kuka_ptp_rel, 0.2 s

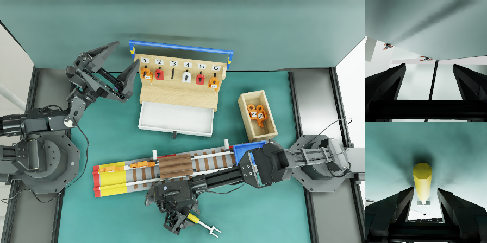R joints 13 52 -33 21 93 40, -182 -26 13, -28 -49 -83, 86 -51 2, 32. L joints 14 -32 45 -46 -44 -75, 183 149 435, 68 -67 31, 19 57 80, 64. Camera -198 26 1035, 33 -2 -94, -1 -100 1

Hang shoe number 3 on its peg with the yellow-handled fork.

R: PTP_REL {A1 -0.21, A2 0.24, A3 -1.39, A4 0.00, A5 1.10, A6 0.24}
R: GRIP(32.0)
L: PTP_REL {A1 -1.05, A2 -0.85, A3 1.59, A4 1.09, A5 2.71, A6 -2.90}
L: GRIP(59.0)
